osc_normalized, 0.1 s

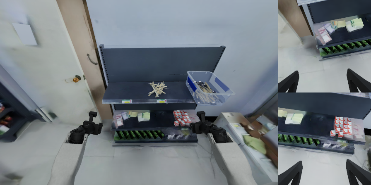R 586 -334 57, 76 4 -65, 13 -99 8, 66. L 579 359 61, 76 -7 -65, -16 -98 -8, 71. Base. Camera 154 62 707, 77 0 -64, 0 -100 0

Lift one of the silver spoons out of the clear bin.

[-0.004, -0.013, 0.030, 0.015, 0.010, 0.016, -0.15, -0.035, 0.105, 0.098, -0.009, 0.018, -0.024, -0.32, 0.000, 0.000, 0.000]
